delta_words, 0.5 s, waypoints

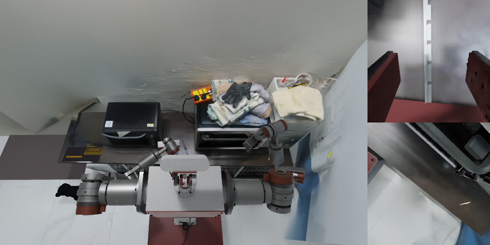R 423 1243 541, -2 97 25, 76 -15 63, 84. L -117 1473 595, -1 97 24, 100 -2 9, 44. Camera 1618, -1 88 48, 100 1 0

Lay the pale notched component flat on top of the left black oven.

R right 2 down 1 near 1 tipaway 0 L down 42 near 1 tipleft 1 close 2
